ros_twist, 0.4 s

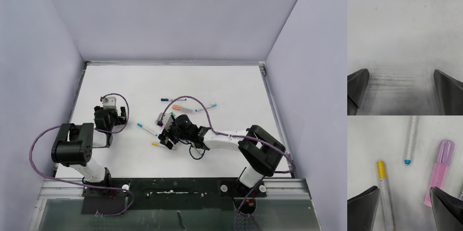R 236 48 67, 34 75 -56, 92 -40 2, 66. L 371 316 36, 92 1 -40, 0 -100 -2, 92. Camera -164 13 954, 50 -1 -87, 0 -100 1

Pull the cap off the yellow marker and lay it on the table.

right_twist: {linear: {x: -0.026, y: 0.067, z: -0.013}, angular: {x: 0.00, y: 0.04, z: 0.19}}
right_gripper: {position: 0.065}
left_twist: {linear: {x: 0.000, y: 0.000, z: 0.000}, angular: {x: 0.00, y: 0.00, z: 0.00}}
left_gripper: {position: 0.092}
